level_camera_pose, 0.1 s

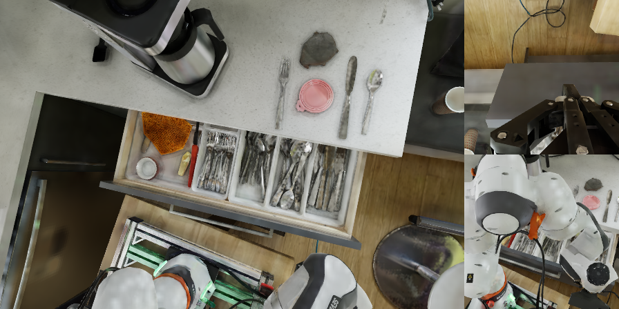R 108 789 -233, 6 96 27, -97 -1 23, 0. Camera 753, -16 98 7, 99 16 0
R527697192506596527403499523000

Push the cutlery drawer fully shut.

R529706194506595530402500520000
